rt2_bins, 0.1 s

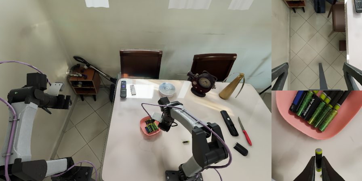R 263 -214 83, 2 3 -100, 88 -48 0, 10. L 277 356 305, 48 1 -88, -1 -100 -2, 90. Camera -109 -49 885, 64 2 -76, 4 -100 0

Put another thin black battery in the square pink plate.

0 131 137 128 129 128 121 243 128 128 128 128 128 128 0
